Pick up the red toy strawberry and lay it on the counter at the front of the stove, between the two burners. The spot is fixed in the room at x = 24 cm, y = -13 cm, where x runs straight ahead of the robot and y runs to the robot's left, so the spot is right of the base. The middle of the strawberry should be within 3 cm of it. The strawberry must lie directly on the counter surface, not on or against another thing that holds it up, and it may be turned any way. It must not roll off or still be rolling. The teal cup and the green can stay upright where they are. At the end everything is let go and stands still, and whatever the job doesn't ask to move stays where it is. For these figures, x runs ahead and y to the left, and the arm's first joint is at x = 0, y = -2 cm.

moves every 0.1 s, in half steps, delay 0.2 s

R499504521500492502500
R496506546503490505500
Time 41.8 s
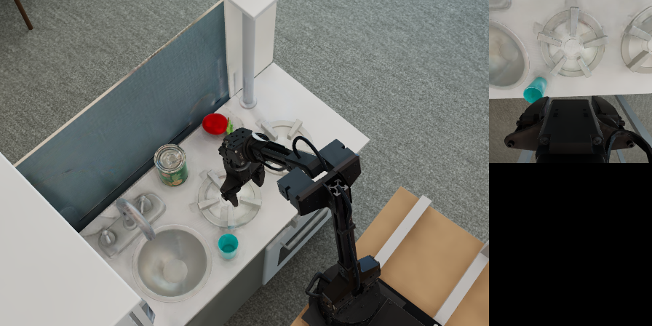C565 R502775362508598484425496434056

R484516580506484509500
R479524605506480509500
R477534620506476509500
R474538627508472508500
R470542626510472506500
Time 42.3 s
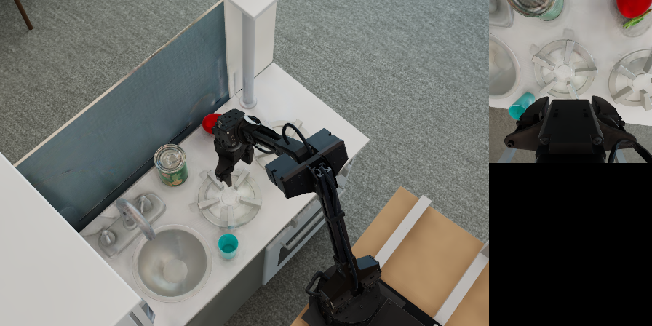C565 R496780380505599489443494418056

R469544622510472506500
R473542605508474506500
R479540587508476506500
R489530560505482505500
R495520542505488503500
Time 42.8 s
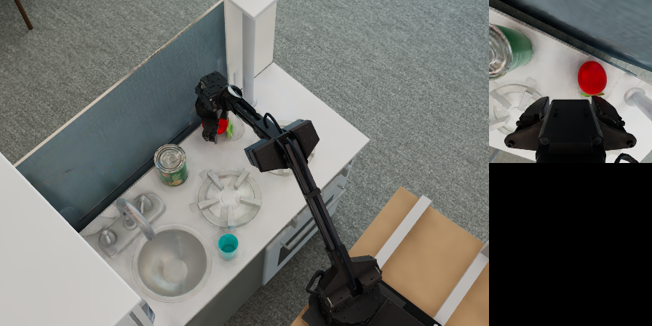C565 R487789405502600496468497405056

R502506526505496503500
R505500513
R507494511
R507492511
R507492513
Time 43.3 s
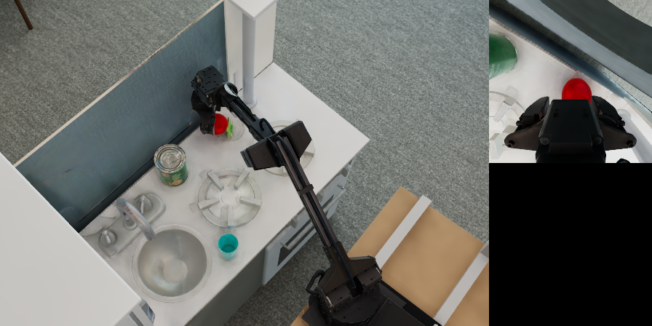C565 R485793411501600498477498403056

R507492513
R504494509
R503498505
R501496504
hold
R499496502
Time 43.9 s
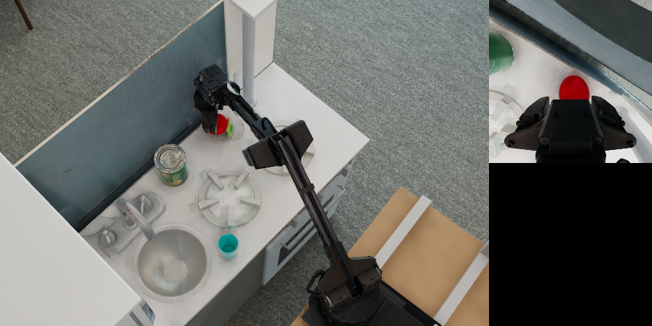C565 R486793412501600498476498403056

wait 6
R499518502
R497534507
R499546504
R500552500
R501540498
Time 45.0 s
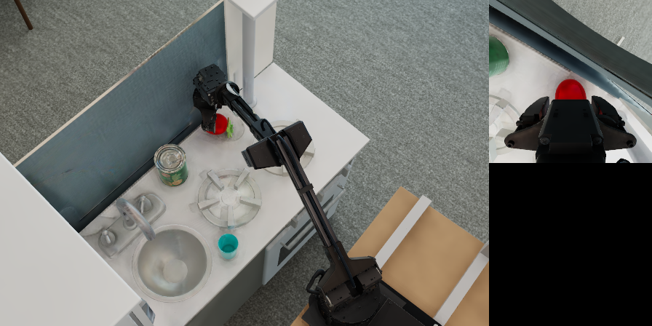C565 R485796413500600499476499403056

R501528498
R500516498500500500460
R500508498500500500460
R500506498500500500460
R500506498498500500463
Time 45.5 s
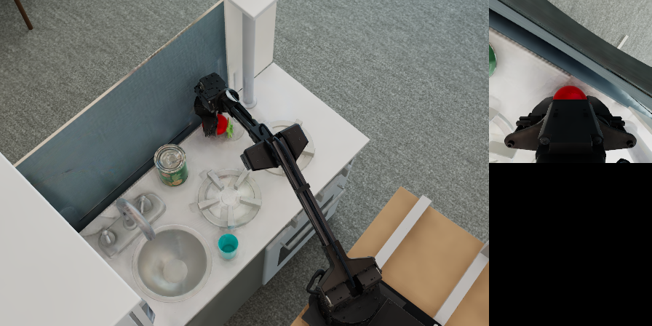C565 R485802413501600499476499403040

R500492498498500500463
R503480495500500498463
R506462490
R507444486
R507450488
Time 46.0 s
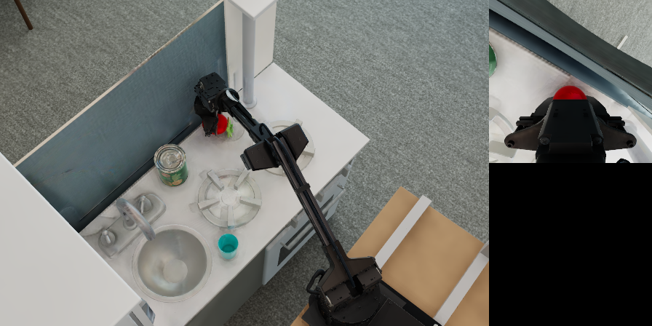C565 R486800412501600498476498403038

R508464490
R507482494
R501492498
hold
hold
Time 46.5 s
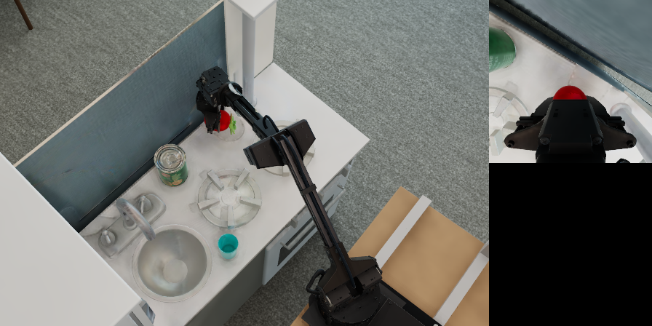C565 R487793410501600498475498403038

hold
R509498486499508502490
R518498471497518505490
R542496443493530506490
R562492422492540508490
R576488411492544508490
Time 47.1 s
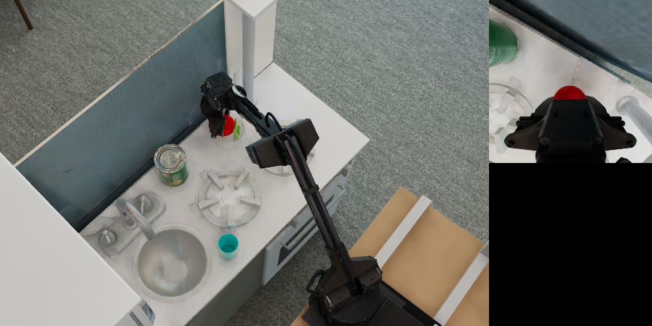C565 R492794404500600497466497406038

R581486405490548509490
R580490403489546507490
R582496403489544507490
R568516421491538506490
R555530436493530504490
